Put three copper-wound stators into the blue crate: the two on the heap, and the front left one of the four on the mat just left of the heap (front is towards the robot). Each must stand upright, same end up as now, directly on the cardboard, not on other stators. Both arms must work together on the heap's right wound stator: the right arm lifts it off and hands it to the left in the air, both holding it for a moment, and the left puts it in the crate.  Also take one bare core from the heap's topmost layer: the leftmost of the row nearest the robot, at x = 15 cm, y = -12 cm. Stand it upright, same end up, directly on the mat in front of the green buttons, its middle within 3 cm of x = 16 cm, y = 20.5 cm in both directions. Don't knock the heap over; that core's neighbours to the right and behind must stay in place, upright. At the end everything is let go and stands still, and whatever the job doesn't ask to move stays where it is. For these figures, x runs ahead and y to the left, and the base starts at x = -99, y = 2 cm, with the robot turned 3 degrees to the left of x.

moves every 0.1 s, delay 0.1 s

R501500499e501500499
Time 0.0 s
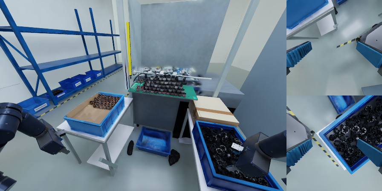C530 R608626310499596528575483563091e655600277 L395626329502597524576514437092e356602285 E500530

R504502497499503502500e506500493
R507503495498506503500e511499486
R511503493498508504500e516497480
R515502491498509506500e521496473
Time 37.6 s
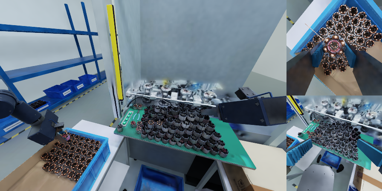C531 R558553313488565575599500515092e607491199 L385623335522596518548506413036e329557266 E500530

L448523452498504498490e477522438
L456522450499504498490e484521438
L463521449499504498490e490520440
L471520450499504497490e496518444
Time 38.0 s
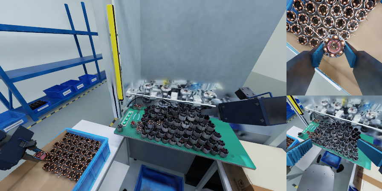C531 R558553313488565575599500515092e607491199 L362634312525596514540503409036e321567237 E500530

L478518452499504497490e500516448
L484516456499503497490e504515453
L490513463500502497490e506514459
L493511468501502497490e507511465
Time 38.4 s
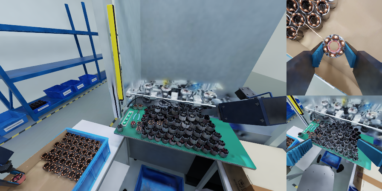C531 R558553313488565575599500515092e607491199 L356640295529595511535500406036e321573219 E500530

L496508474501502498490e507508472
L498506481e505506481
L499504490500501499490e503504490
L500502496e501501497
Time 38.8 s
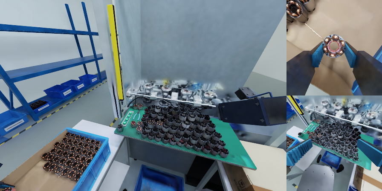C531 R558553313488565575599500515092e607491199 L355643285532594512533500406036e324576208 E500530

L500500499
hold
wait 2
L500506500
L500512501
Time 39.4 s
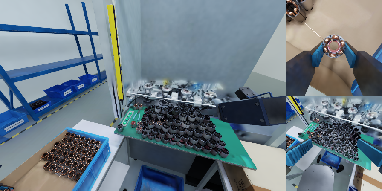C531 R558553313488565575599500515092e607491199 L354644285533594511532500405036e324576207 E500530

L501513501
L501513500
L500514500
L500514500
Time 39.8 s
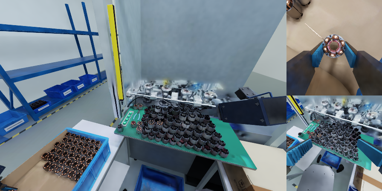C531 R558553313488565575599500515092e607491199 L355649285533594512533500405036e324576207 E500530

L500510500
L500507500
L500504500
L500503500
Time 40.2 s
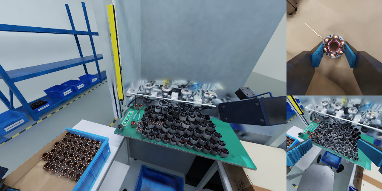C531 R558553313488565575599500515092e607491199 L355653285533594512533500405036e324575208 E500530

L500501500500500500517
L500500500500500500517
L500500500499500500514
hold
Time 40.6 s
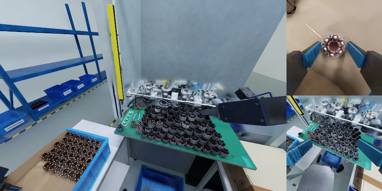C531 R558553313488565575599500515092e607491199 L355653285533594511532500405053e324575208 E500530

hold
hold
L500491499
L499482499
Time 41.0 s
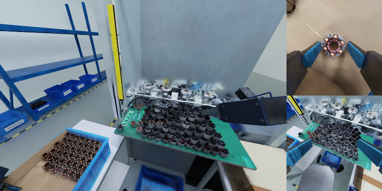C531 R558553313488565575599500515092e607491199 L355653285533594511532499405053e323575208 E500530

L508470504
L517462508
L530464513501501499500
L539468517
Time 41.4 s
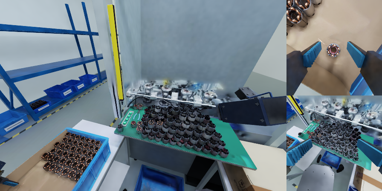C531 R558553313488565575599500515092e607491199 L362638288533594511533499406053e322574214 E500530

L542468518501501499500
L542468518
L542468518501501499500
L542468518502501498500
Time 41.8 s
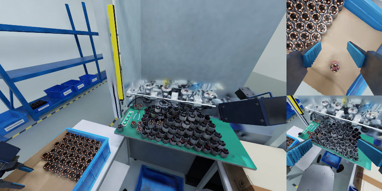C531 R558553313488565575599500515092e607491199 L377626294535593511534499406053e320570227 E500530

L542468518
L542468518
L543468518501502499500
L543468518
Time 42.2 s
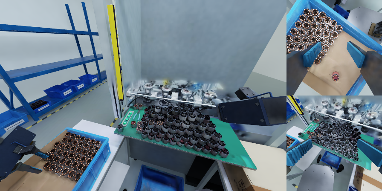C531 R558553313488565575599500515092e607491199 L395613302537592512533499406053e322561245 E500530

L542468517501501499500
L542469517501501499500e521475541
L540470517500500499500e523477538
L538473515500501499500
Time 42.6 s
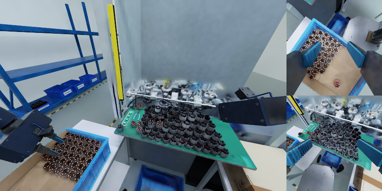C531 R558553313488565575599500515092e607491199 L415598311539591513533499406053e330548264 E500530

L529479511
L520485507
L510493504
L503499501
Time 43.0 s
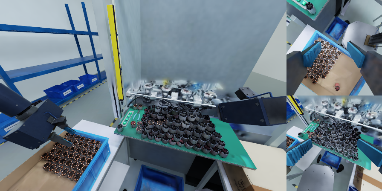C531 R558553313488565575599500515092e607491199 L424591315539591513532500405053e336541272 E500530

hold
hold
L503499503500500499500e501500501
L511497509e508496509
L522495518499500499500e519491519
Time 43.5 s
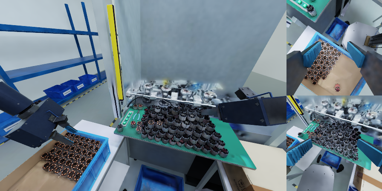C531 R558553313488565575599500515092e607491199 L425590316540591513532500405053e338540274 E500530

L534494525498500498500e530487527
L545494530497500498500e540485532
L555496534e551484535
L563500535499501499500e559487535
